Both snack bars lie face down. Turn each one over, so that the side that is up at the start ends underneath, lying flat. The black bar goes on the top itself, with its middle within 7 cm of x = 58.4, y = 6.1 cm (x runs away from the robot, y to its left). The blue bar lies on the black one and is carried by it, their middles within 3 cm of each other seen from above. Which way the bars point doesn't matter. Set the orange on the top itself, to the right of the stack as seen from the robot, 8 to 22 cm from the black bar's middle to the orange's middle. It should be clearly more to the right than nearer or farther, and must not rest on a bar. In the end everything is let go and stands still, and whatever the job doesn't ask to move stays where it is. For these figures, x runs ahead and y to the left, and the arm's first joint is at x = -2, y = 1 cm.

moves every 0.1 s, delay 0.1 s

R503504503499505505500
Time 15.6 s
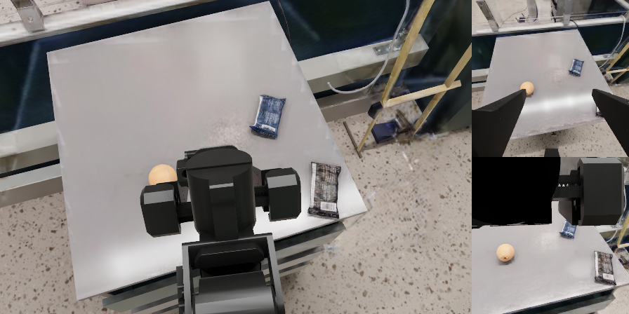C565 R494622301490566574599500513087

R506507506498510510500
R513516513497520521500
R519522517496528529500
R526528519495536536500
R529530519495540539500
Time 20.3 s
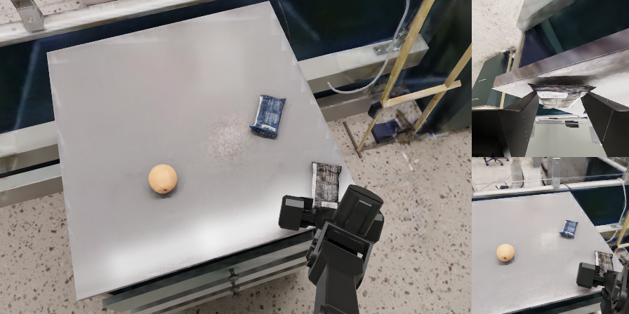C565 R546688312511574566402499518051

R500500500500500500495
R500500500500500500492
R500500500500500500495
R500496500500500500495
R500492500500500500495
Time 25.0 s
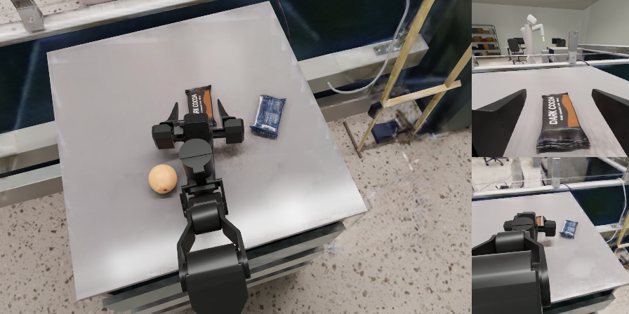C565 R479674365491507599600499509086

R510467505496501475500
R516474506493500462500
R520482506491498455500
R522493505489496451500
R522501504489494450500
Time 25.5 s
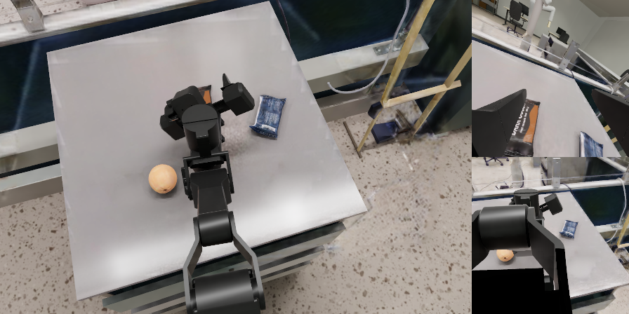C565 R487661368498524597579440517086

R523505502488491451500
R523508501487490451500
R523506498486488453500
R522507496485486453500
R523505494485483455500
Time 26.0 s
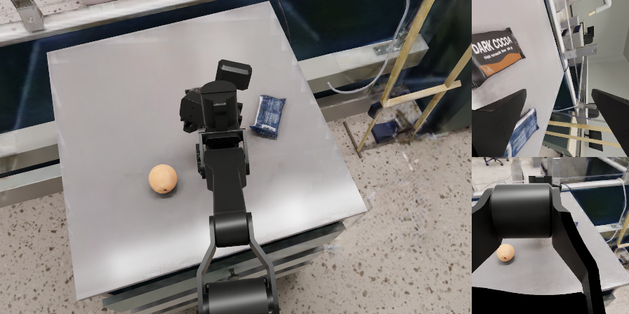C565 R498664368505545589505411545086

R524505493484482456500
R523504490483479457500
R522503488483478458500
R521508486482475460500
R522513485481474462500
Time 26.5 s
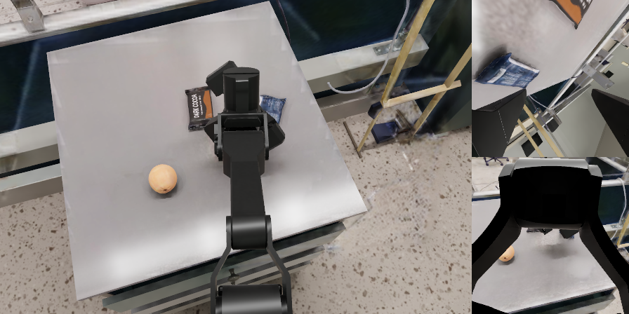C565 R509667363512563577430450552086

R519521484482475467500
R518526484483476470500
R512522488488482479500
R508516491492488487500
R504508496496495495500
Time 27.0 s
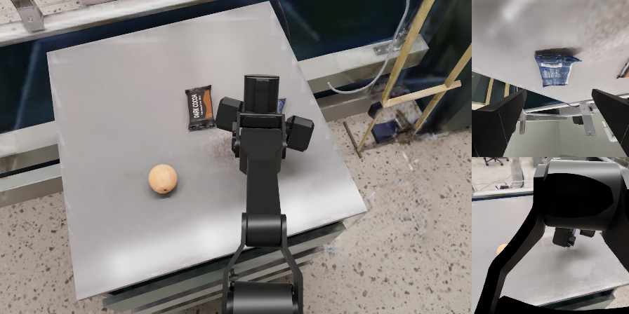C565 R517676356515574565403497526086

R501503499
hold
hold
hold
R501504501
R501506502
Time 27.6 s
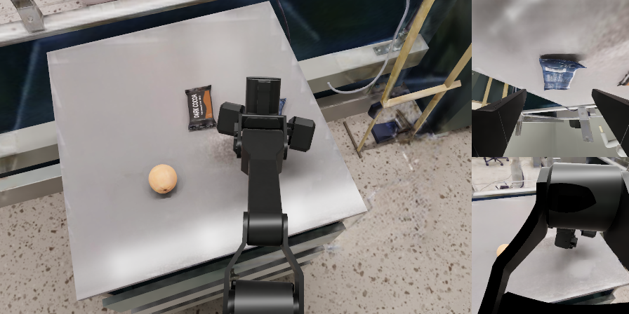C565 R517677356515575564403499524086

R500513505
R500518508501500500500
R501519509
R500519509
R501515506
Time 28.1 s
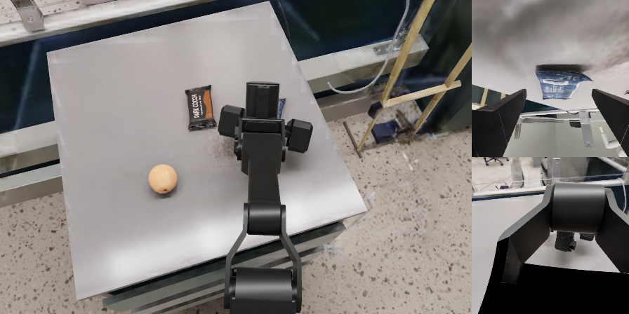C565 R517686359515574565403499525086

R501510504
R501505502500501499495
R500502502500501499495
R499502501500500500492
R499501500500499500492
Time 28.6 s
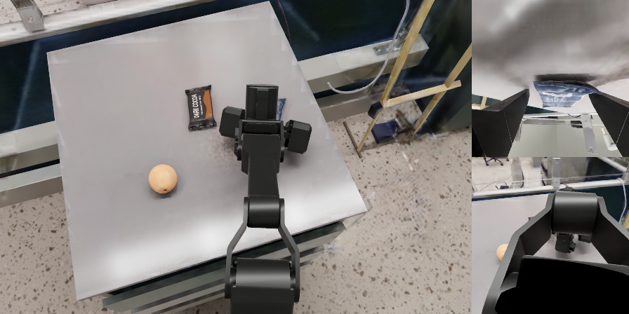C565 R518688360517574565403500525079

R500502499500500500495
R500501499500500500492
R499502499499500500492
R499501499499500500492
R499500500500500500492
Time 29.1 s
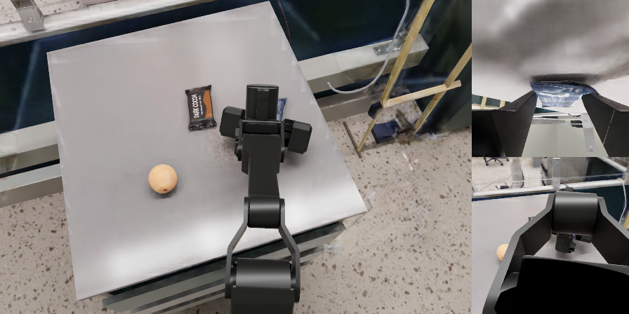C565 R517688360516574565403499525063

R501501500500500500492
R501501500500500500492
R500500500500500500495
R499500500500500500492
R499500500500500500492
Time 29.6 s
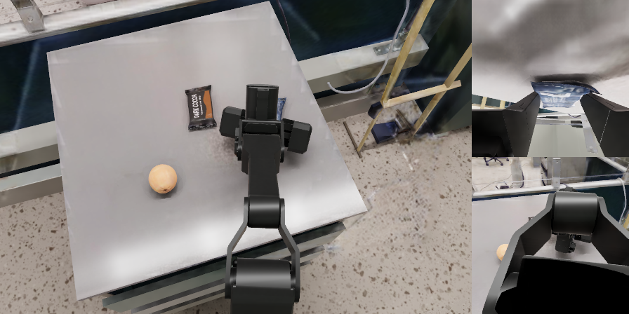C565 R518688360517574565403500526048

R500500500500500500495
R500500500500500500492
R500500500500500500495
R500497500500500500495
R500493500500500500506
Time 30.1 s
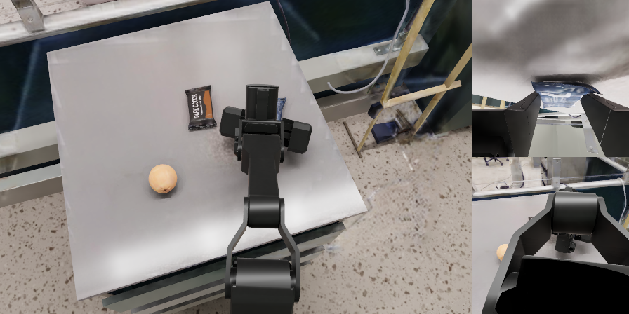C565 R518688360517574565403500526047

R499483502501501502500
R498474504503503504500
R494468508508511512500
R490468511512516519500
R484473515516522529500
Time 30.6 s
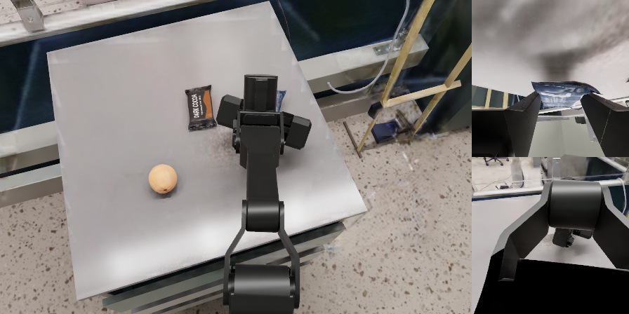C565 R515678362514572568409483537047

R482476518519525534500
R480483517519525538500
R479488515518523540500
R480492513516521542500
R480493511516520543500
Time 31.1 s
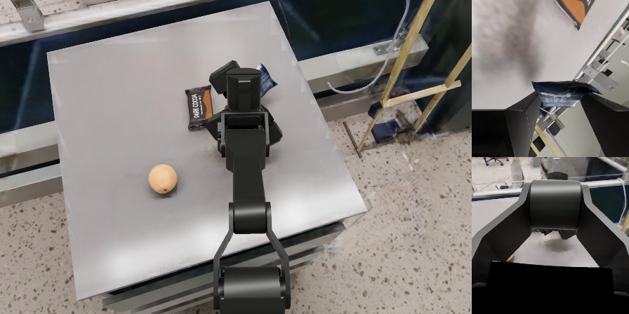C565 R505672370507555583461425553047

R478491509515518544500
R478491507514516545500
R479489506513514546500
R479489504513512546500
R479489501511510547500
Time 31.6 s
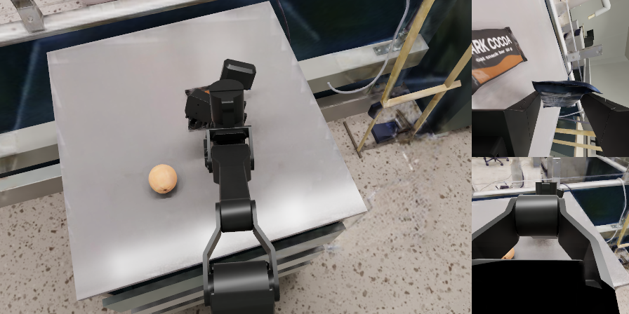C565 R494668374497536593541415534047

R479487500510508548500
R480490498509506549500
R480494497509504549500
R481501495507501545500
R483504494506500542500
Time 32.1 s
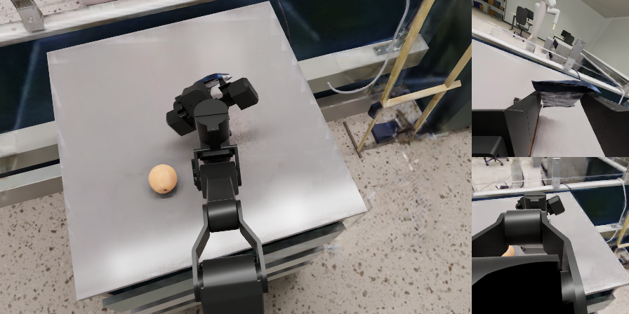C565 R483667373487515598594472517047

R488504495504499530500
R493502496503499520500
R498499498502500509500
hold
R501497501
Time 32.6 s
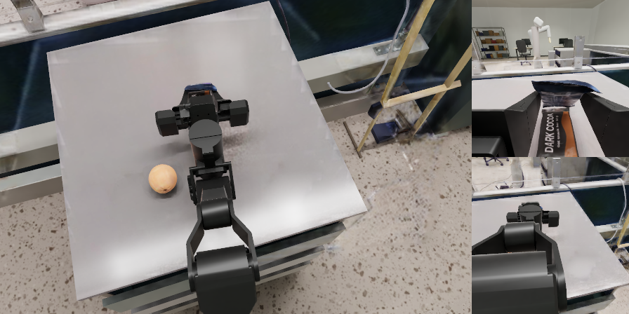C565 R480669371483507598599502517047

R501497501
R501496501
R501497500
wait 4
R500502500500500500509
R501505500
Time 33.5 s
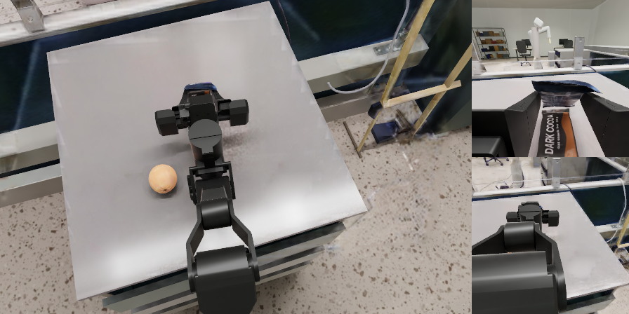C565 R480669371483506598599502517047

R500509500
R500513499
R500516497
R500518495
R501518493
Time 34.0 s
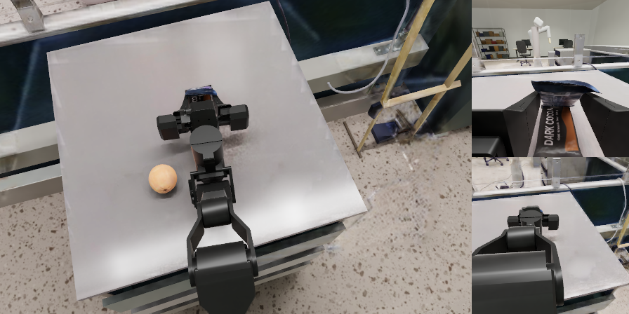C565 R480673370483505598599502517048

R502520491
R502518493
R500514495
R500510497498500499539
R501508498498500499539
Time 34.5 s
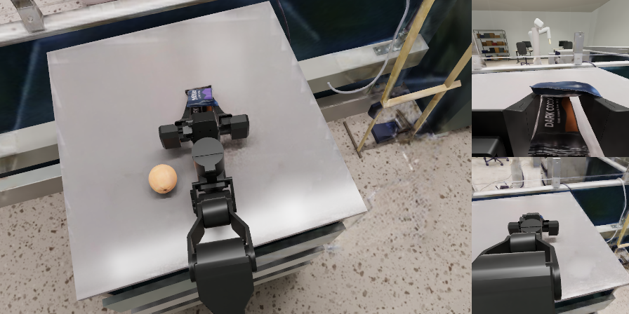C565 R480679367483505598599502517061

R500505499499500500525
hold
hold
hold
hold
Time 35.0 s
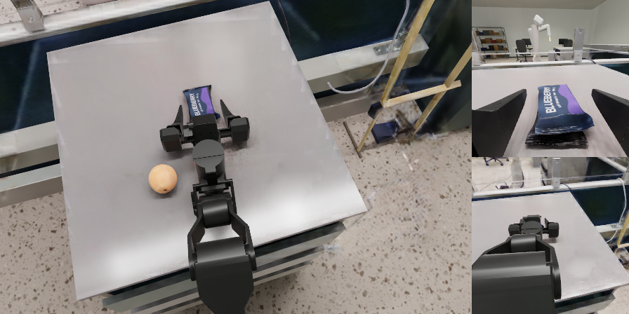C565 R480680367483506598599501516086

hold
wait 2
R500496501
R500492501
R499481500499499499500
R498473499498499499500
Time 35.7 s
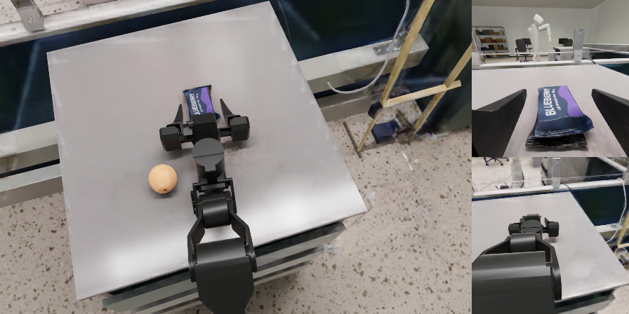C565 R480677367484507598599501516086

R491470490493498499500
R482471482488496498500
R475478466481494496500
R474486454477494495500
R478495444477494494500
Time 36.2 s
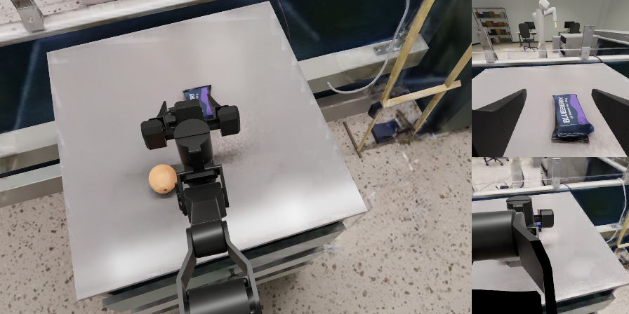C565 R471664355477531592597501524086

R481502440477493494500
R489507437479494494500
R492510436480494494500
R496513442483495494500
R498513447485495495500
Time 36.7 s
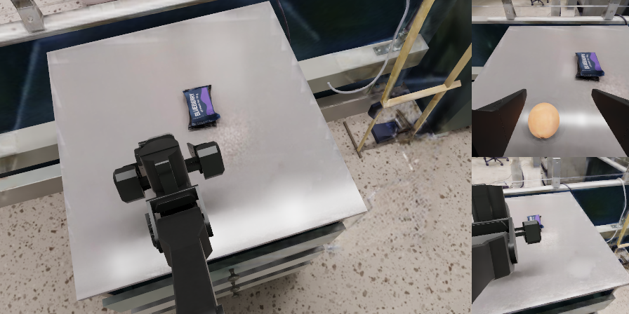C565 R465667324474564572594501533086

R500511462490497496500
R501507475494498498500
R501502489
R501500496
hold
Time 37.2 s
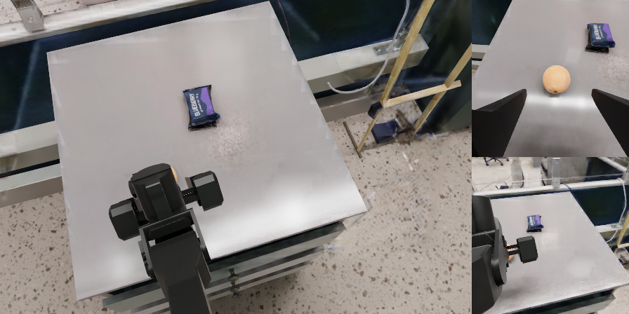C565 R466670313474571565593501536086

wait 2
R498503503
R497506507
R495515515
R492522521
R491525522
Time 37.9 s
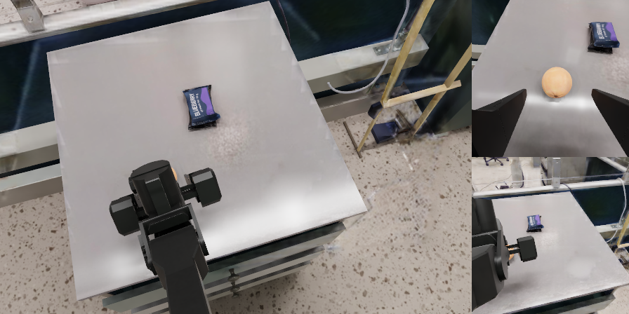C565 R464675318474572565593501536086

R492526520
R495520514
R496515510
R497508506500500500495
R498504503500500500495
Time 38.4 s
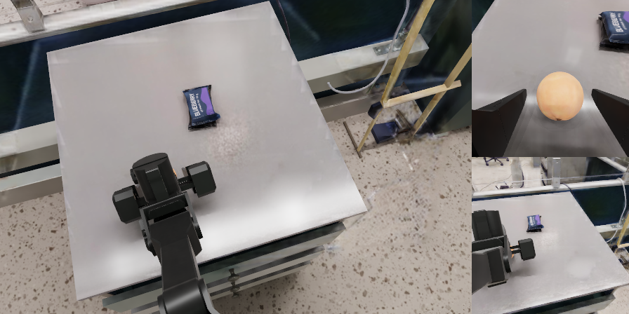C565 R461684324474572565593501536082

R500502501500500500492
R500501501500500500492
R500500500500500500492
R500500500500500500492
R500500500500500500492
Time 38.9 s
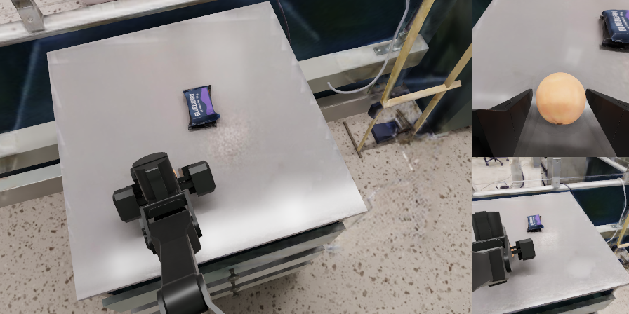C565 R461685324474572565593501536062

R500500500500500500492
R500500500500500500492
R500500500500500500492
R500500500500500500492
R500500500500500500492
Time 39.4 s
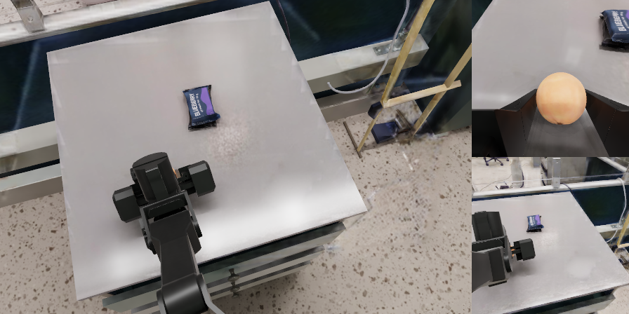C565 R461685324474572565593501536054

R500500500500500500492
R500500500500500500506
hold
hold
R499496500
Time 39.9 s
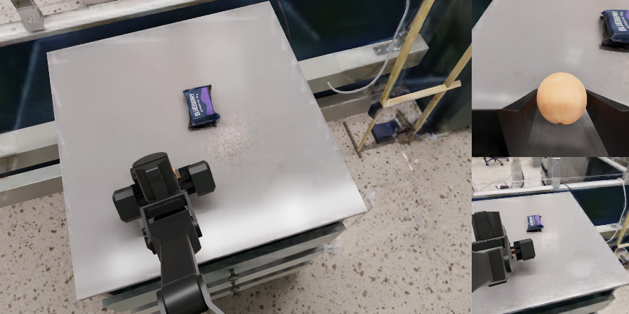C565 R461685324474572565593501536053

R499492500
R502483505500501500500
R504476509
R511471523500504500500
R516471533500506500500
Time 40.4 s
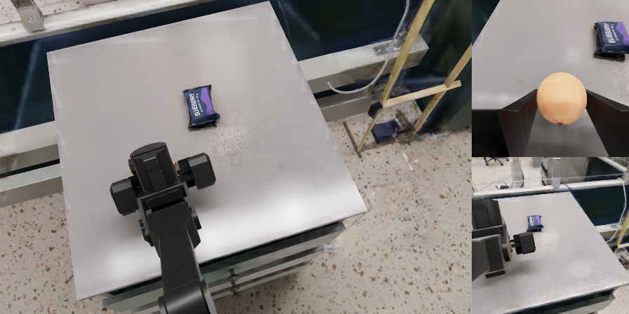C565 R462676329475572565594502534053

R525474545500509500500
R532480550500510500500
R540487552500511500500
R543493551500511500500
R546501547500510500500
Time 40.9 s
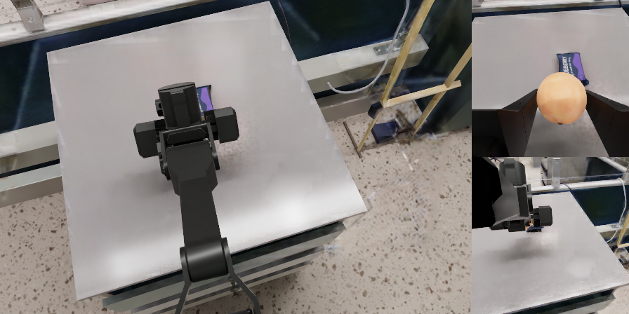C565 R479668353487572568598502518053

R550505545500510500500
R553513540500511500500
R553518536500511500500
R549523528500509500500
R543524522500507500500
